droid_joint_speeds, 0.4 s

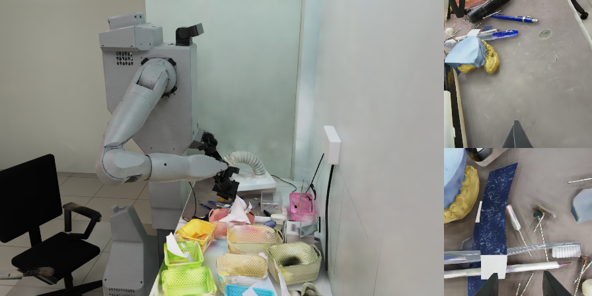R joints 21 -61 20 124 -11 -37 34, 325 -206 62, 21 48 -85, 93 -37 1, 30. L joints -43 9 0 -124 -26 -27 72, 200 54 77, 13 -90 -42, -92 5 -38, 0. Camera 461 -1812 883, -10 93 -34, 99 11 0

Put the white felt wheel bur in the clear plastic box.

[-0.37, -0.03, 0.25, -0.13, 0.21, -0.10, 0.33, 0.67, 0.00, 0.00, 0.00, 0.00, 0.00, 0.00, 0.00, 1.00]
